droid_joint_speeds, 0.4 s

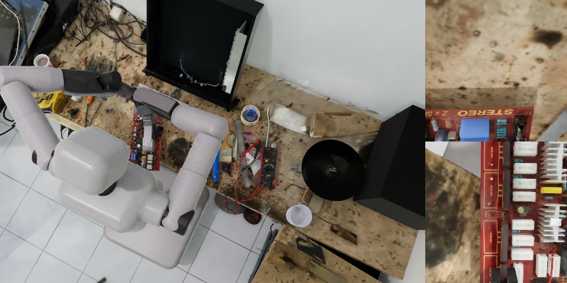R joints 91 -1 -116 -84 6 -34 68, 261 59 73, -22 -10 -97, -40 92 0, 7. L joints -96 57 126 -106 114 -31 17, 386 157 77, 18 -41 -89, 92 40 0, 36. Camera 18 -335 1482, 23 11 -97, 42 -91 0

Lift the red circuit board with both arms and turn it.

[-0.02, -0.15, -0.09, 0.25, -0.41, -0.79, -0.18, 1.00, 0.19, 0.33, -0.10, -0.35, -0.63, -0.12, -0.94, 0.73]
